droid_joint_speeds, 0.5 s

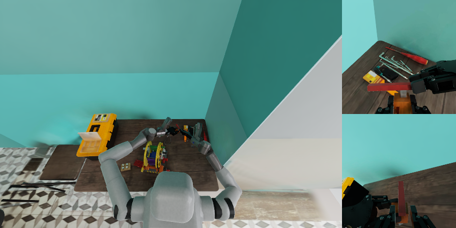R joints 26 38 -28 -107 93 28 -23, 557 -82 241, 75 60 -27, 30 -67 -67, 24. L joints -90 35 103 -84 -89 15 -13, 566 -43 228, 40 -80 -45, -87 -48 9, 25. Camera -48 -1 1192, 64 1 -77, 0 -100 -1

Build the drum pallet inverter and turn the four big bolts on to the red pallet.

[0.05, -0.05, -0.04, 0.06, -0.03, 0.00, 0.01, 1.00, 0.00, 0.00, 0.00, 0.00, 0.00, 0.00, 0.00, 1.00]
